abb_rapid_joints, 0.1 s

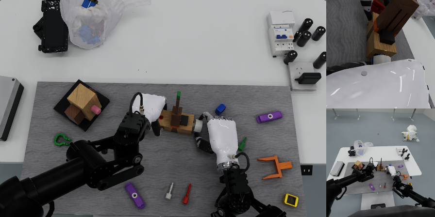R joints 15 -7 39 69 -130 -28 -29, 453 -93 50, 47 71 -52, 85 -21 48, 37, tips -56 110 186, -62 171 204, -63 120 151, -83 124 141, -103 129 132. L joints -54 -1 -12 -59 90 -1 38, 469 10 70, -5 -49 -87, 99 -12 1, 50, tips 36 105 188, 38 189 198, 43 127 147, 64 131 139, 85 135 132. Camera 150 3 977, 36 1 -93, 2 -100 0
T_ROB_R: MoveAbsJ [14.8,-7.1,38.8,69.3,-129.9,-28.3,-28.6], vmax, fine, tool0;
T_ROB_R: g_MoveTo 37.1;
T_ROB_R: Set_thumb [-56.2,110.2,186.2];
T_ROB_R: Set_index [-62.4,170.8,203.9];
T_ROB_R: Set_middle [-63.2,119.8,150.7];
T_ROB_R: Set_ring [-83.2,124.3,140.7];
T_ROB_R: Set_little [-103.4,129.4,131.8];
T_ROB_L: MoveAbsJ [-54.0,-0.9,-12.5,-59.4,90.0,-1.4,38.3], vmax, fine, tool0;
T_ROB_L: g_MoveTo 49.7;
T_ROB_L: Set_thumb [35.6,105.0,187.7];
T_ROB_L: Set_index [37.7,188.5,197.8];
T_ROB_L: Set_middle [43.0,126.7,146.7];
T_ROB_L: Set_ring [64.4,131.4,139.5];
T_ROB_L: Set_little [85.5,135.1,132.4];

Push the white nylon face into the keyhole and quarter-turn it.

T_ROB_R: MoveAbsJ [15.0,-6.8,38.6,69.2,-129.9,-28.1,-28.6], vmax, fine, tool0;
T_ROB_R: g_MoveTo 0.0;
T_ROB_R: Set_thumb [-56.3,109.7,186.3];
T_ROB_R: Set_index [-62.4,170.6,203.9];
T_ROB_R: Set_middle [-63.1,119.8,150.6];
T_ROB_L: MoveAbsJ [-54.1,-1.0,-12.5,-59.4,89.8,-1.8,37.9], vmax, fine, tool0;
T_ROB_L: g_MoveTo 1.2;
T_ROB_L: Set_thumb [35.6,104.7,187.7];
T_ROB_L: Set_index [37.7,188.4,197.8];
T_ROB_L: Set_middle [43.0,126.7,146.6];
